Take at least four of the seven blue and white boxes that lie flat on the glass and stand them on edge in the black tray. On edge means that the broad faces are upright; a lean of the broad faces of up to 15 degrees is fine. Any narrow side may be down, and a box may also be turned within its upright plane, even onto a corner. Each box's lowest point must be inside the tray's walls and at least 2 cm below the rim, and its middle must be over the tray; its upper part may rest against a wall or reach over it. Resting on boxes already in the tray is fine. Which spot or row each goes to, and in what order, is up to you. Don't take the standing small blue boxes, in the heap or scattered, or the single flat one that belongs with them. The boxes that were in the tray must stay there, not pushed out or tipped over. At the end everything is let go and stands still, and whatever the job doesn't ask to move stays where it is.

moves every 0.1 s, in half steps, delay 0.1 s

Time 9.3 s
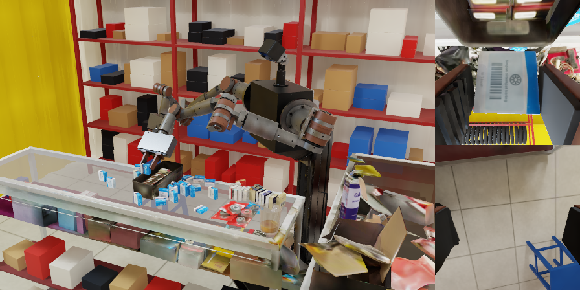C520 R414694803477597490416486552072e450677862 L424666650465564432589500454040e505599651

L499526497
L501528498
L501528498e493524489
L500528500e493526489
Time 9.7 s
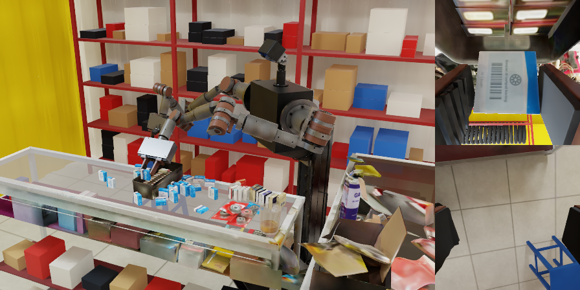C520 R414694803477597490416486552072e450677862 L423672650464563431589500454040e504602651

L501520503
L502514501
L500512500
L500510500
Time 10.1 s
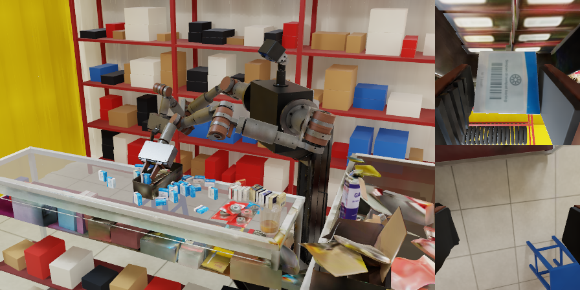C520 R414694803477597490416486552072e450677862 L423676650464564431589500454040e503606650

L498508499
L500508500
L500506500e495514490
L500502500500500500514e496512488
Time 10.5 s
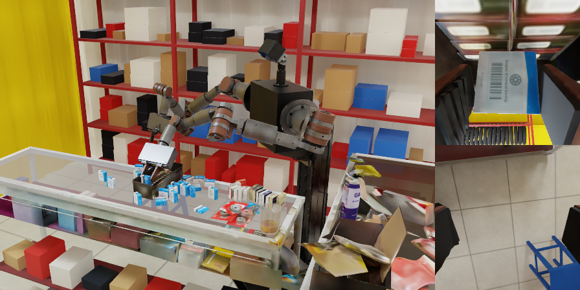C520 R414694803477597490416486552072e450677862 L423678650464563431589500454040e503607650

L501504503503500499510
hold
hold
hold
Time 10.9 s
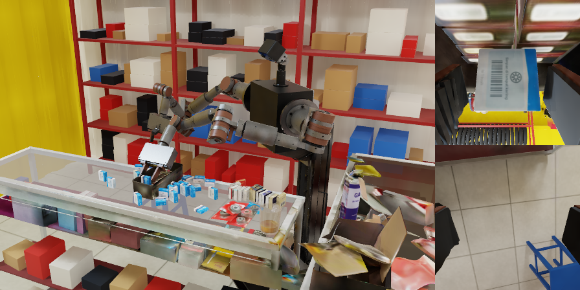C520 R414694803477597490416486552072e450677862 L423678650464564432589501454051e502608649

hold
L500488500
L500476500
L500472500
L500472500
L500472500
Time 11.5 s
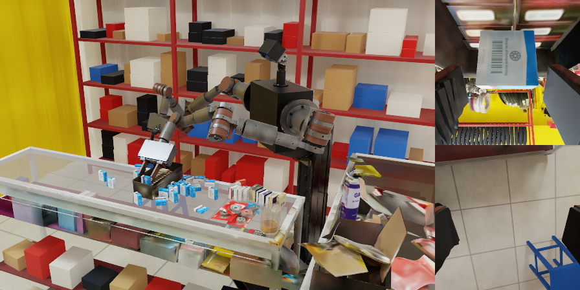C520 R414694803477597490416486552072e450677862 L423674650464564432589501454051e503606649

L500478500
L500478500501504485500
L500476500502508469500
L499476502506510466500
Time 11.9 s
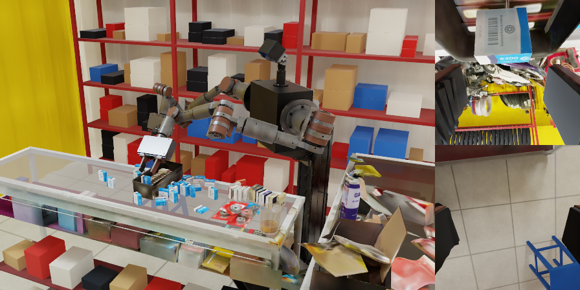C520 R414694803477597490416486552072e450677862 L423668649469567433588493452051e503604650

L501476504507510467500
L501488504494540451500
L501500504481570438500
L502502501487542464500
